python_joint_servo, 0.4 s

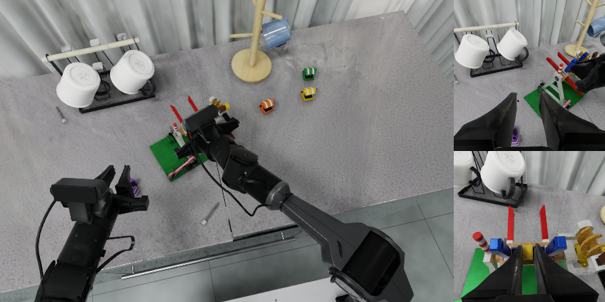R joints 34 114 -93 -47 18 56, 497 8 127, 80 32 -51, 37 -93 -1, 13. L joints -23 69 -55 18 13 -24, 371 176 214, 88 -24 -41, -26 -97 0, 25. Camera 141 -2 759, 39 -7 -92, -20 -98 -1
right.servo_j([0.591, 1.989, -1.624, -0.822, 0.321, 0.975])
right.gripper.move(0.013)
left.servo_j([-0.404, 1.210, -0.968, 0.323, 0.225, -0.422])
left.gripper.move(0.025)

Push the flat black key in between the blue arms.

right.servo_j([0.594, 1.984, -1.618, -0.862, 0.313, 1.017])
right.gripper.move(0.025)
